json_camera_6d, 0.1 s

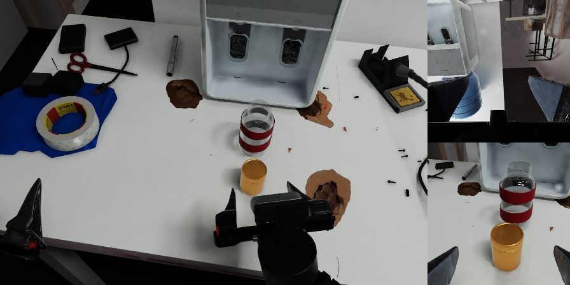R 76 79 577, -13 -60 79, 99 -11 8, 87. L -269 48 467, 21 -80 56, -97 -21 7, 88. Camera 611, 0 -57 -82
{"right": {"position": [0.076, 0.079, 0.577], "rotation": [-0.037, -0.796, -0.604, 0.991, -0.105, 0.078], "gripper": 0.087}, "left": {"position": [-0.269, 0.048, 0.467], "rotation": [-0.060, 0.563, 0.824, -0.975, -0.211, 0.073], "gripper": 0.088}}

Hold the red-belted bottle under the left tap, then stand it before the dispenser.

{"right": {"position": [0.080, 0.091, 0.587], "rotation": [-0.039, -0.803, -0.594, 0.993, -0.096, 0.064], "gripper": 0.088}, "left": {"position": [-0.269, 0.048, 0.467], "rotation": [-0.060, 0.563, 0.824, -0.975, -0.211, 0.073], "gripper": 0.088}}
